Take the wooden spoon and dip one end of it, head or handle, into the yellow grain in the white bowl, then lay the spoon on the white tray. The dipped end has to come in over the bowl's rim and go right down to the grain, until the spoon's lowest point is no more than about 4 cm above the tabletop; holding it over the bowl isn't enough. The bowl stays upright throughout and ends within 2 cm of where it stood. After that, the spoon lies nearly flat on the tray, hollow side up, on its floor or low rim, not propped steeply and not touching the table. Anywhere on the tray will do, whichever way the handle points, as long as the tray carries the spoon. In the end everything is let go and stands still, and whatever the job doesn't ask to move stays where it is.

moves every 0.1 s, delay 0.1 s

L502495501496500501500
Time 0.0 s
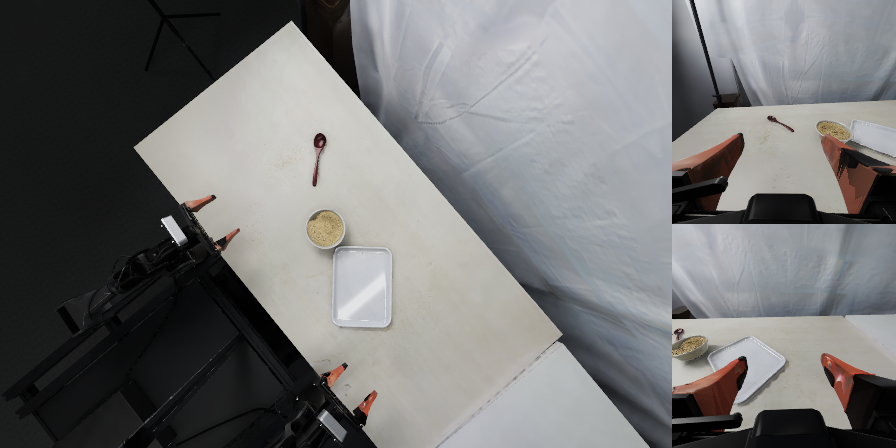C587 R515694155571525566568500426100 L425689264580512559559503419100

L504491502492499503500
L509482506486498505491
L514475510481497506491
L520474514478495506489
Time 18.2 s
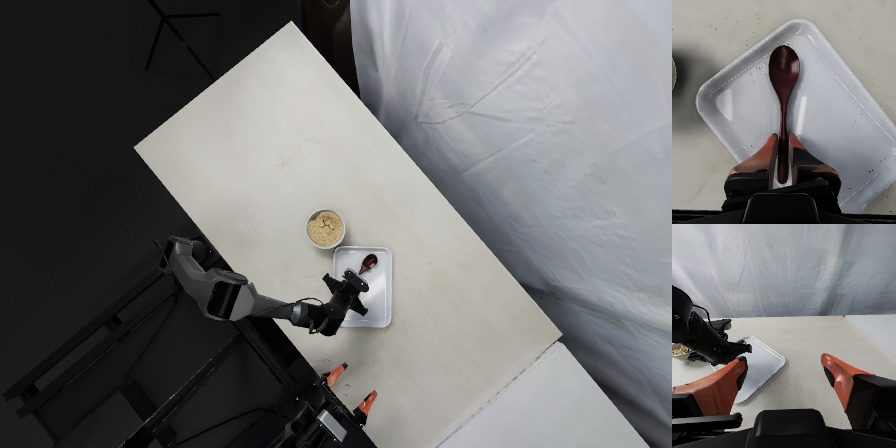C587 R515694155571525566568500426100 L513733211528592526575496434011

L510497491501502495490
L508497492501502496490
L507496493500502496490
L506496494500502497490
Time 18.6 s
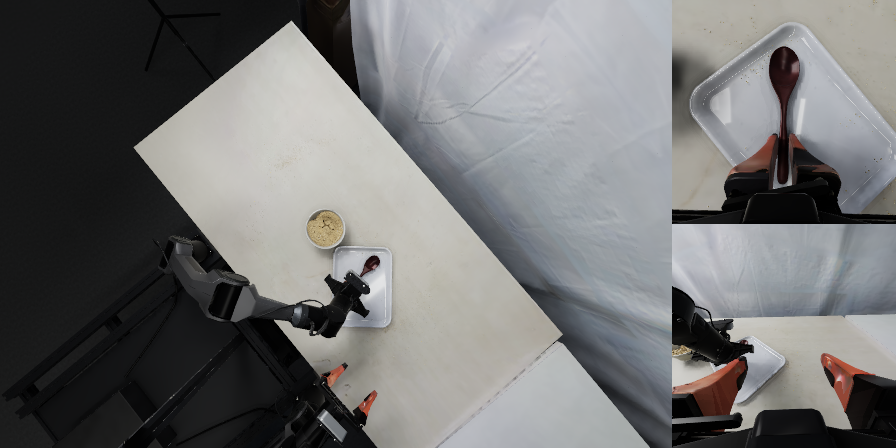C587 R515694155571525566568500426100 L514733210530592527575496434011

L505497494500501497490
L504497495
L504497495
L504497495
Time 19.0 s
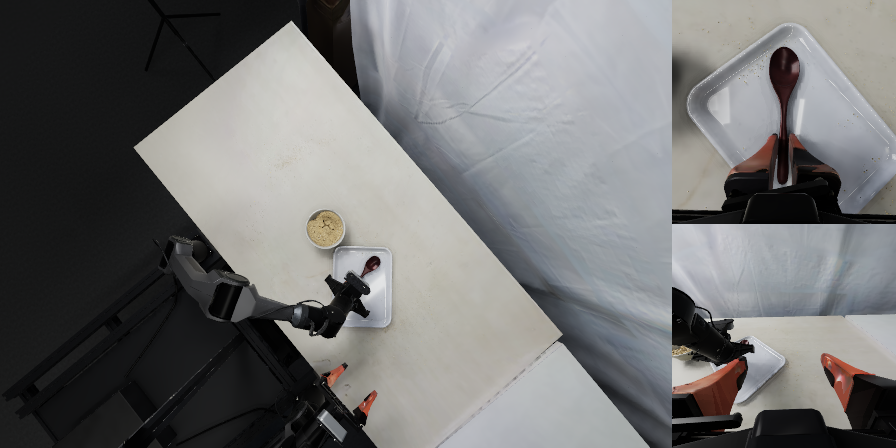C587 R515694155571525566568500426100 L514733210531591527574495433011

L503497496
L502497498
L501497499
L501497500
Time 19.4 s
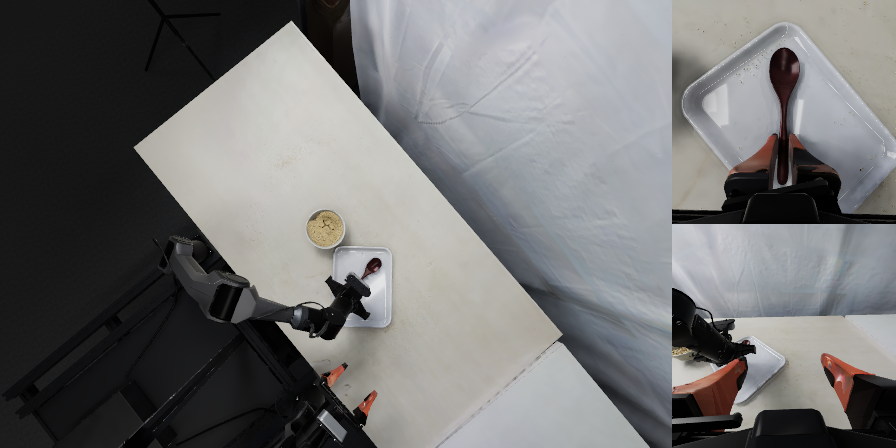C587 R515694155571525566568500426100 L515733209532591527574494433011

L501498501
L501498501
L501498501
L501498500
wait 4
L499500501500501500514
L499500501500501500512
L499500500501501500508
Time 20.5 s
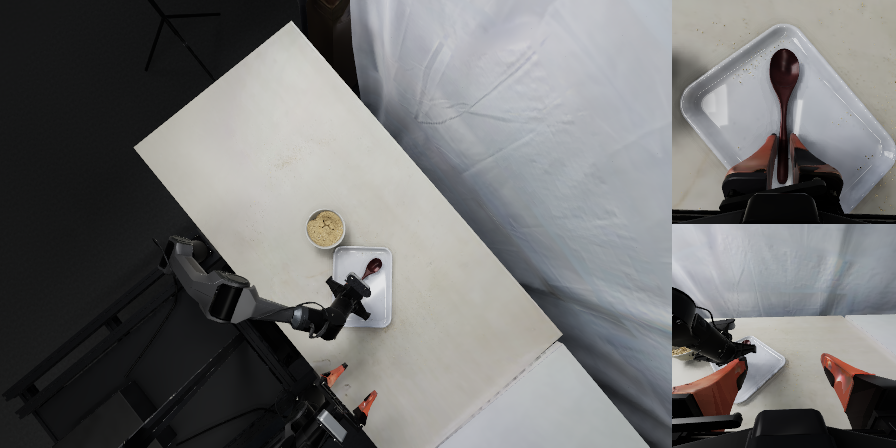C587 R515694155571525566568500426100 L515733208532591526574493433018

hold
hold
hold
L499489500500500500512
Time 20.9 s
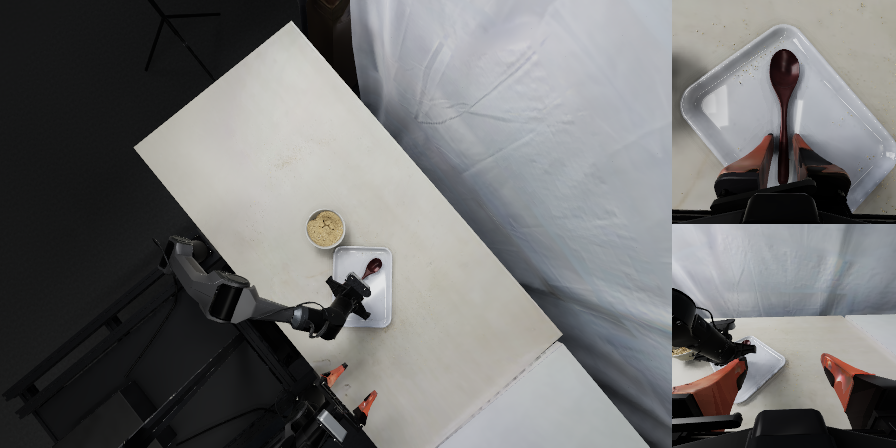C587 R515694155571525566568500426100 L515733209532591527573494432022

L499478499500500500512
L494459495499500499529
L489445491499499498524
L485449488498499497514
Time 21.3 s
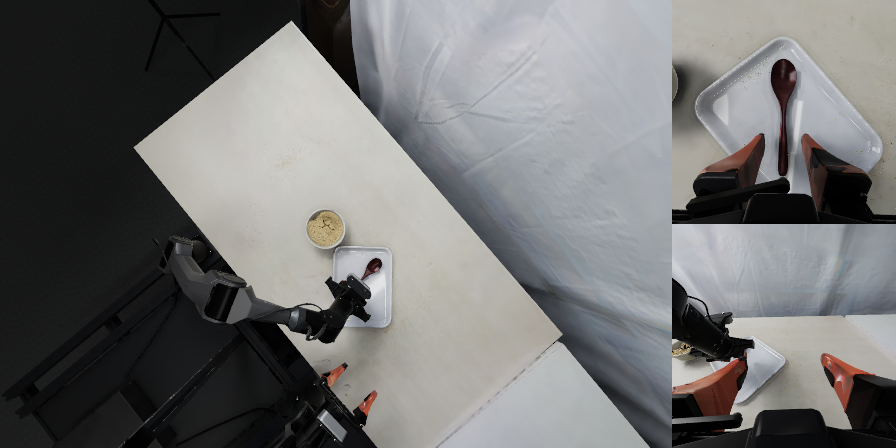C587 R515694155571525566568500426100 L515725208533590527573493432050

L485459488498500497500
L489478492
L492493497
L495501500
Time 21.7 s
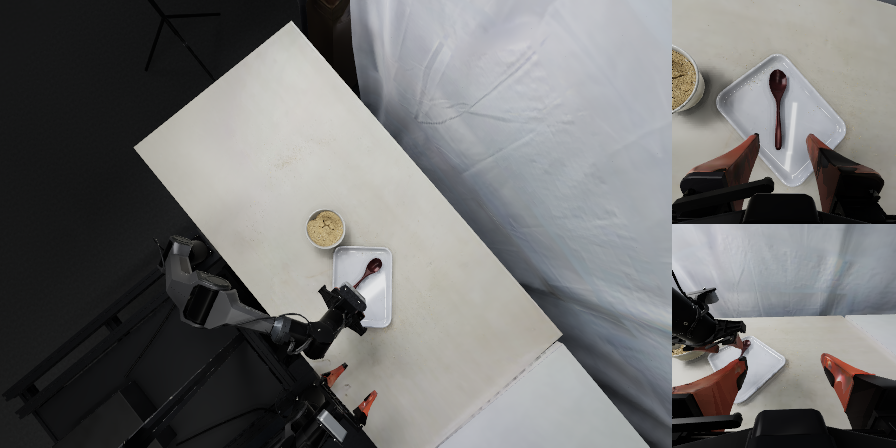C587 R515694155571525566568500426100 L512712204538589525571489431059

L496502501
L497501501
L498501501
L498501500
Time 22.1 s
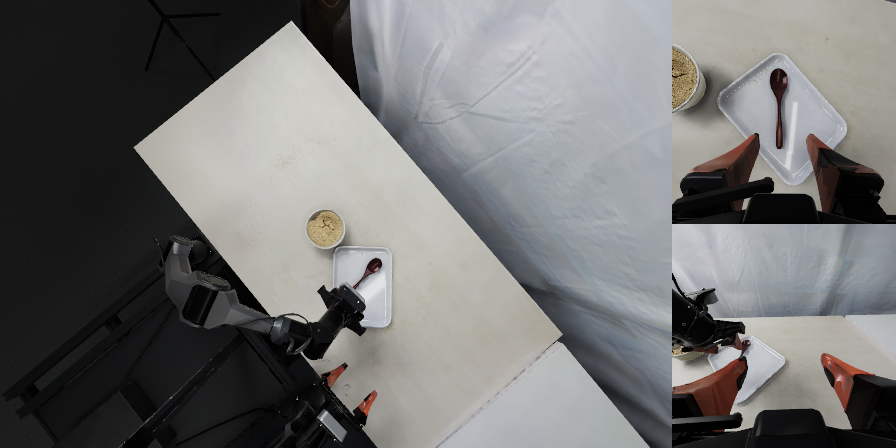C587 R515694155571525566568500426100 L511712204537589526572490431059

hold
hold
hold
hold
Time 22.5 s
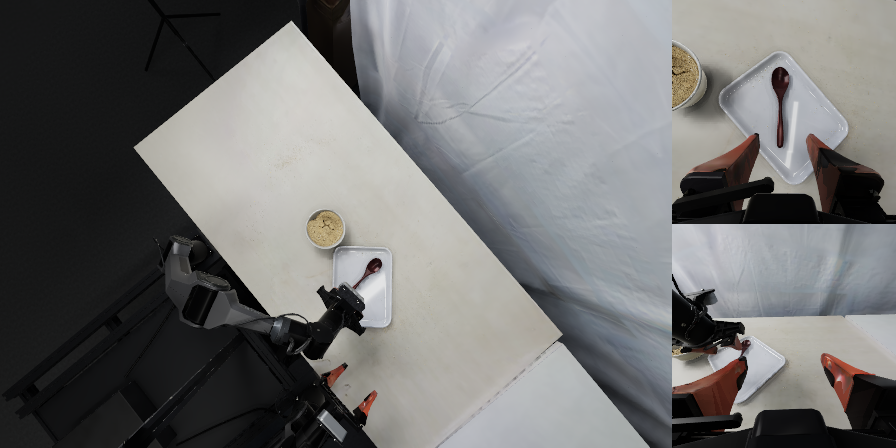C587 R515694155571525566568500426100 L511712204536590525572490432059

hold
hold
hold
hold
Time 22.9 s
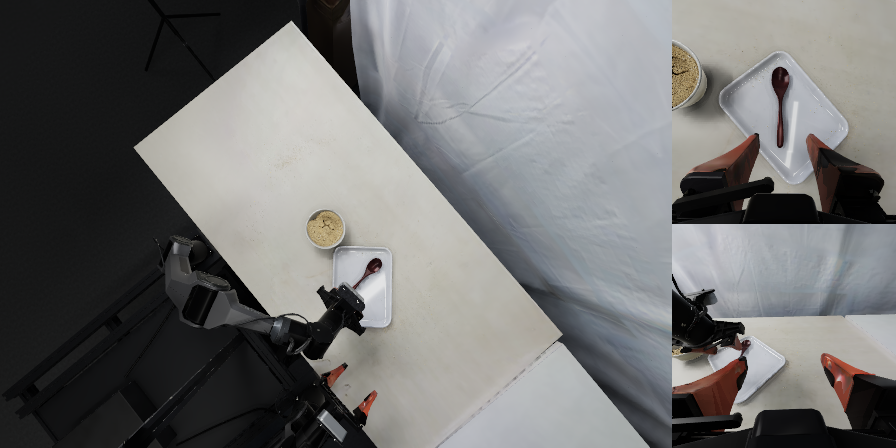C587 R515694155571525566568500426100 L511712204536590525572490432059

hold
hold
hold
hold
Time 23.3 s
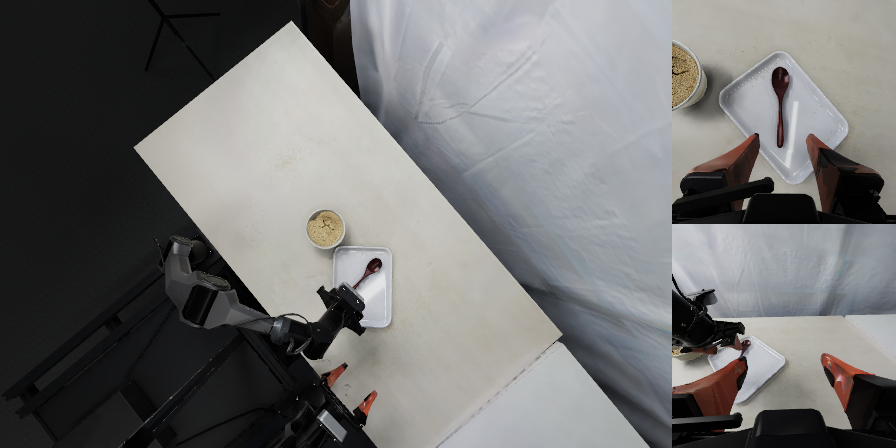C587 R515694155571525566568500426100 L511712204536590525572490432059

hold
hold
hold
hold
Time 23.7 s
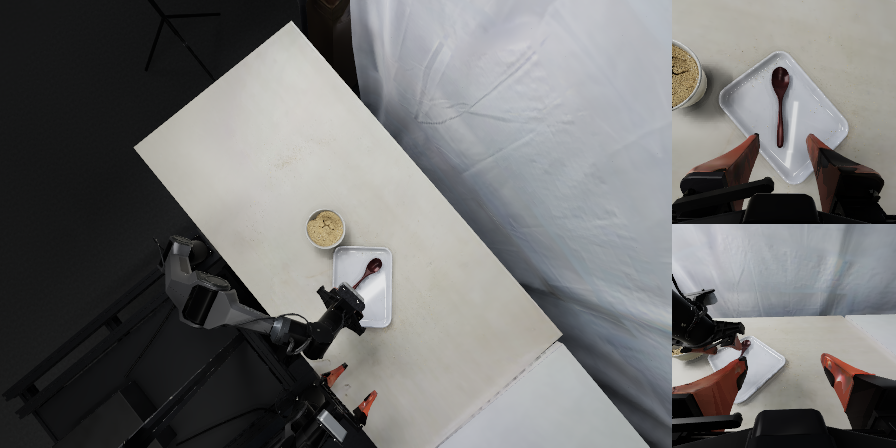C587 R515694155571525566568500426100 L511712204536590525572490432059

done
